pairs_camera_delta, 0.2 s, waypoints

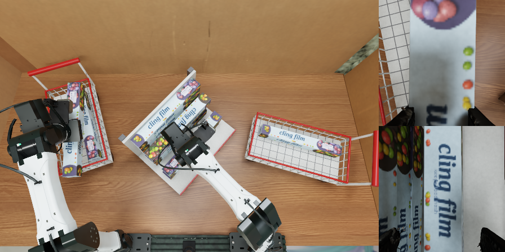R 18 56 858, 14 -13 98, 74 67 -2, 62. L -389 4 755, -10 -16 98, 99 -7 9, 37. Camera 988, 0 -32 -95

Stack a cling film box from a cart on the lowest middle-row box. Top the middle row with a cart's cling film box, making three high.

R: position x=+21 y=-4 z=-18 rotation rx=-0.2 ry=+0.1 rz=+0.1 grip=+1 | L: position x=+53 y=+2 z=-26 rotation rx=+1.6 ry=+1.7 rz=+7.5 grip=-37
